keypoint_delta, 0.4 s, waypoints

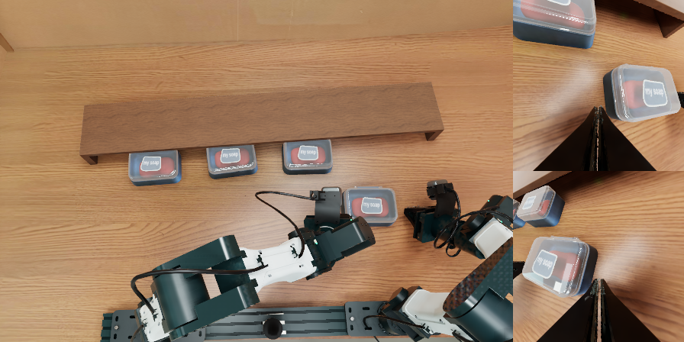R 357 869 222, -41 74 53, 91 35 22, 0. L 176 864 211, 31 74 59, 94 -33 -9, 0. Camera 903, -1 94 35, 100 1 0

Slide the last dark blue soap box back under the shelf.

R486500493499500499499500499 L514500503508500495509500497
